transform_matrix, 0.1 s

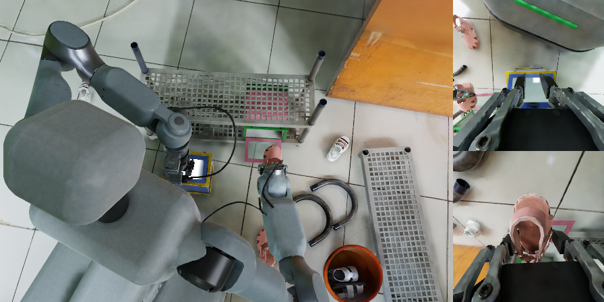R 415 -234 104, 46 12 -88, -41 91 -8, 62. L 181 14 277, -22 -9 -97, -35 94 0, 28. Camera 1 -248 1521, 26 13 -96, 46 -89 0
right matrix: -0.789 -0.407 0.460 0.415 -0.396 0.910 0.124 -0.234 -0.469 -0.085 -0.879 0.104; gripper: 0.062
left matrix: -0.910 -0.350 -0.223 0.181 -0.339 0.937 -0.086 0.014 0.239 -0.002 -0.971 0.277; gripper: 0.028

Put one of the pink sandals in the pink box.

right matrix: -0.794 -0.408 0.450 0.424 -0.399 0.909 0.120 -0.227 -0.458 -0.084 -0.885 0.102; gripper: 0.021
left matrix: -0.910 -0.350 -0.222 0.181 -0.339 0.937 -0.085 0.014 0.238 -0.003 -0.971 0.277
